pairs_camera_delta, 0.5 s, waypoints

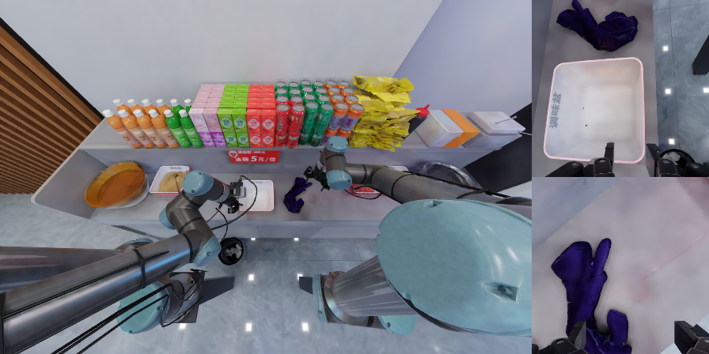R 265 45 813, 0 54 84, 77 54 -35, 87. L -122 114 713, 26 33 91, 0 94 -34, 34. Camera 877, 0 -54 -84

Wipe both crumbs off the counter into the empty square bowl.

R: position x=+1 y=+0 z=+0 rotation rx=+0.0 ry=-0.1 rz=-0.2 grip=+1 | L: position x=-4 y=-6 z=-6 rotation rx=+0.2 ry=+0.0 rz=+0.5 grip=+1
